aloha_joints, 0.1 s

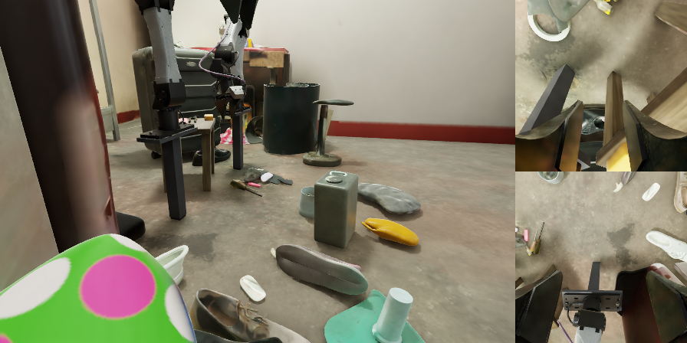R joints -10 84 109 -87 -5 -9, 270 -317 609, 47 1 -88, 1 -100 -1, 87. L joints -84 73 30 -38 -12 -47, 31 103 306, 23 -13 -96, -58 -81 -3, 40. Camera 545 -1024 490, -30 89 -34, 95 32 0
[-1.462, 1.276, 0.531, -0.668, -0.215, -0.816, 0.46, -0.178, 1.469, 1.906, -1.526, -0.095, -0.163, 1.00]

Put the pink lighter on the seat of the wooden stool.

[-1.279, 1.466, 0.548, -0.506, -0.110, -0.708, 0.45, -0.178, 1.469, 1.906, -1.526, -0.095, -0.163, 1.00]
